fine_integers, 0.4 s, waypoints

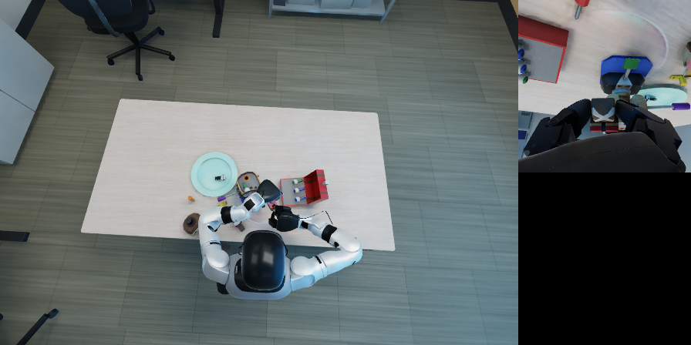R 227 -59 144, 61 38 -69, -53 85 0, 23, tips -9 67 130, -9 95 128, -47 41 57. L 262 -26 188, -11 -2 -99, 56 -83 -4, 44, tips 5 57 124, 5 110 131, 45 46 56. Camera 65 16 1132, 32 1 -95, 8 -100 1
22690,-5944,14399,-6553,22626,2730,2283,-914,6654,12987,-928,9543,12804,-4731,4070,5723,26159,-2562,18828,-29849,-9227,1711,4434,517,5671,12410,499,11043,13053,4496,4606,5631

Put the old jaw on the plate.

22606,-5921,14379,-6584,22638,2766,0,-909,6694,12970,-952,9618,12824,-4731,4070,5722,26540,-3406,15198,-30201,-9173,1239,5078,502,5736,12404,507,11077,13058,4496,4606,5624
